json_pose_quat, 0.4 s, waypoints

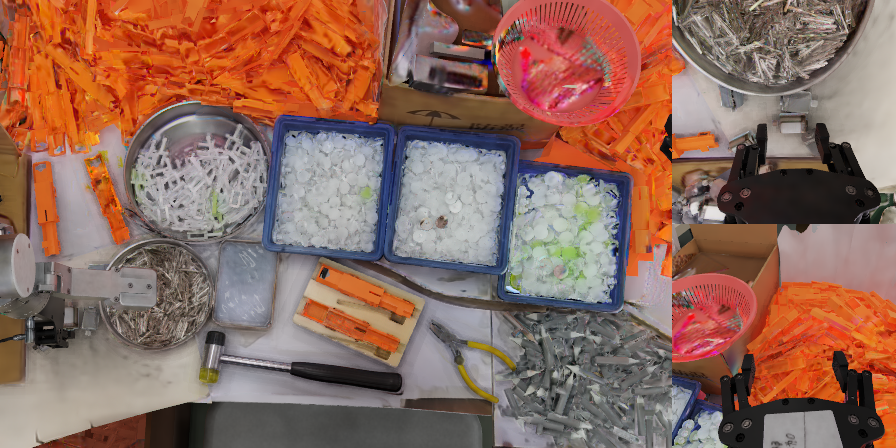R 462 -339 243, 93 22 -28, 24 -97 2, 70. L 254 346 40, 0 -1 -100, -99 -14 0, 44. Camera 118 14 1062, 25 2 -97, 7 -100 0
{"right": {"position": [0.462, -0.339, 0.243], "rotation": [0.064, -0.795, -0.101, -0.595], "gripper": 0.070}, "left": {"position": [0.254, 0.346, 0.040], "rotation": [0.002, 0.754, -0.657, 0.002], "gripper": 0.044}}

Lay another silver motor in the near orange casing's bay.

{"left": {"position": [0.253, 0.346, 0.021], "rotation": [0.003, 0.754, -0.657, 0.000], "gripper": 0.045}}
